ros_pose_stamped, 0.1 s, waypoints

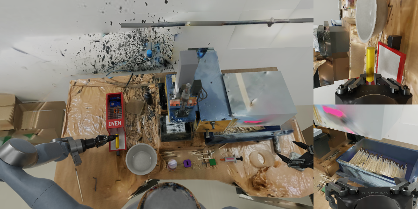R 293 -569 266, 71 41 -57, 48 -87 -3, 103. L 448 221 79, 34 -86 -37, -7 37 -93, 18. Camera 48 24 1187, 47 -3 -88, -5 -100 1
right_pose: {position: {x: 0.2927, y: -0.5691, z: 0.2664}, orientation: {x: -0.860, y: -0.215, z: -0.444, w: 0.128}}
right_gripper: {position: 0.1032}
left_pose: {position: {x: 0.4477, y: 0.2208, z: 0.0794}, orientation: {x: -0.125, y: 0.819, z: -0.546, w: 0.125}}
left_gripper: {position: 0.0178}

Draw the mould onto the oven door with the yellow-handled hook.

left_pose: {position: {x: 0.4487, y: 0.2217, z: 0.0765}, orientation: {x: -0.123, y: 0.822, z: -0.542, w: 0.125}}
left_gripper: {position: 0.0000}
